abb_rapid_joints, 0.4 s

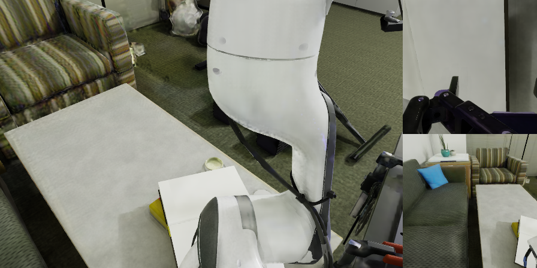R joints 20 64 13 -116 -107 137 84, 387 191 98, 37 -36 -85, -61 60 -52, 89. Camera 236 446 756, 45 -60 -66, -80 -60 0
MoveAbsJ [19.6,64.0,12.9,-115.9,-107.4,137.4,84.1], vmax, fine, tool0;
g_MoveTo 89.2;

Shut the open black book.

MoveAbsJ [18.5,70.3,11.3,-108.2,-107.7,139.4,81.4], vmax, fine, tool0;
